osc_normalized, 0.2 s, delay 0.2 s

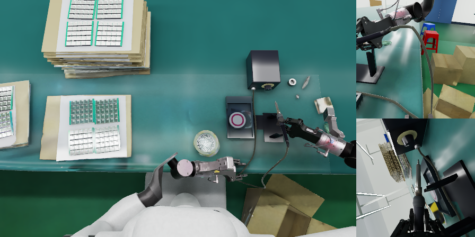R 367 -352 92, 49 83 -26, -39 -5 -92, 17. L 194 -217 16, 1 -93 -38, -99 -5 12, 35. Camera 168 7 992, 23 3 -97, 1 -100 -2

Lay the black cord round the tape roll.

[0.000, 0.000, 0.000, 0.000, 0.000, 0.000, 0.96, 0.002, -0.004, -0.002, -0.004, -0.010, 0.001, 1.00]
